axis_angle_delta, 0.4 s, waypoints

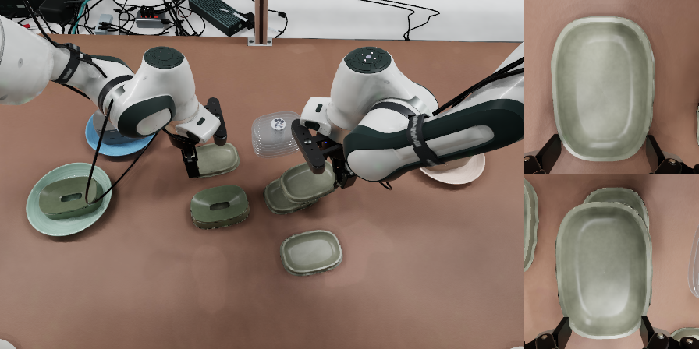R 444 -166 68, 2 0 -100, 92 38 1, 75. L 503 180 7, 0 0 -100, -97 -25 0, 88. Camera 0 0 802, 51 0 -86, 1 -100 1

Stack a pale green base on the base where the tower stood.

right position: 0.2 4.0 -2.0; rotation: 0.07 0.99 -0.10 1.0; gripper: 4.0
left position: -0.1 0.2 0.2; rotation: 0.15 -0.97 -0.17 0.1
